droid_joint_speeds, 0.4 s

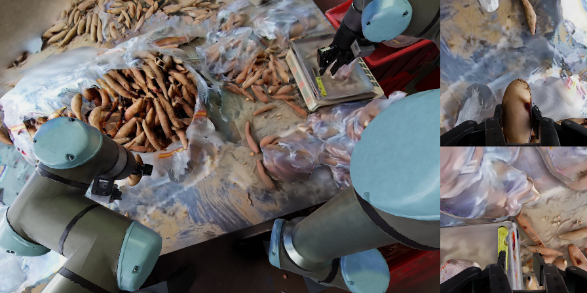R joints 57 -77 92 -105 -91 -23, 550 -494 993, -1 0 -100, 17 99 0, 36. L joints 51 -108 127 -116 -82 -13, 394 190 972, 18 5 -98, 41 90 12, 38. Camera 161 -3 1536, 38 -10 -92, -28 -96 -1

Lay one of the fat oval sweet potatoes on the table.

[0.00, 0.00, 0.00, 0.00, 0.00, 0.00, 0.58, -0.41, -0.18, 0.49, -0.18, -0.21, -0.95, 1.00]
